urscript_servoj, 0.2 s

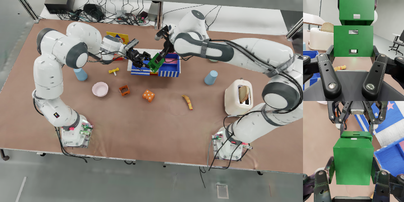R joints 44 -3 5 -118 25 133 -24, 353 -13 354, -3 43 -90, 87 -44 -24, 54. L joints -43 26 17 -119 -96 81 131, 365 38 281, -45 -89 5, -86 45 24, 60. Camera -292 -4 1190, 40 2 -92, 8 -100 2
servoj([0.7640, -0.0575, 0.0944, -2.0617, 0.4304, 2.3143, -0.4106]) # right
rq_move(92) # right
servoj([-0.7464, 0.4620, 0.2957, -2.0750, -1.6721, 1.4207, 2.2923]) # left
rq_move(74) # left

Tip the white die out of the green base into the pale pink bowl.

servoj([0.7618, -0.0843, 0.0932, -2.0773, 0.4184, 2.3065, -0.4013]) # right
rq_move(213) # right
servoj([-0.7462, 0.4686, 0.2980, -2.0831, -1.6614, 1.4187, 2.3274]) # left
rq_move(195) # left
